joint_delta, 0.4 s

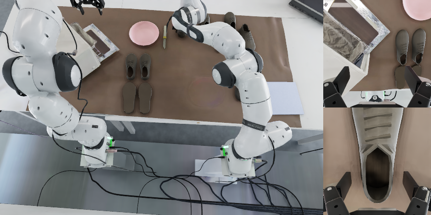R joints 24 54 2 -55 -4 117 17, 739 -59 37, 13 3 -99, 20 -98 0, 81. L joints -4 2 1 -90 -2 89 1, 555 409 332, -8 -3 -100, 0 -100 3, 88. Camera -180 20 1085, 33 2 -94, 6 -100 0

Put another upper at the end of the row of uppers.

R501502500504501495503501 L500500500500500500500501
